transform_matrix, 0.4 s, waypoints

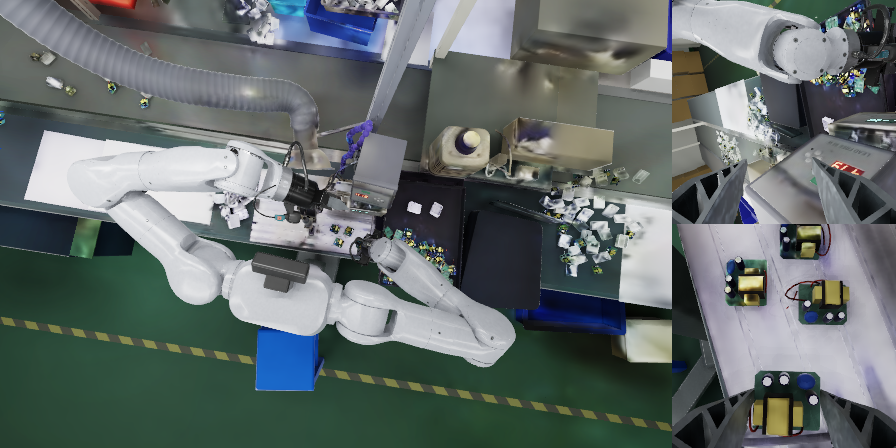R 169 -190 79, 9 30 -95, 97 -24 1, 37. L 238 -84 485, -1 -84 -55, 13 54 -83, 39. Camera 124 -97 1142, 10 2 -100, 23 -97 0
right matrix: 0.224 0.971 0.088 0.169 0.923 -0.240 0.302 -0.190 0.314 0.014 -0.949 0.079; gripper: 0.037
left matrix: -0.991 0.134 -0.007 0.238 0.079 0.540 -0.838 -0.084 -0.109 -0.831 -0.545 0.485; gripper: 0.039

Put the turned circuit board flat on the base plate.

right matrix: 0.218 0.973 0.075 0.161 0.923 -0.231 0.309 -0.164 0.318 0.002 -0.948 0.048; gripper: 0.018
left matrix: -0.991 0.133 -0.006 0.238 0.077 0.540 -0.838 -0.084 -0.109 -0.831 -0.545 0.485; gripper: 0.040
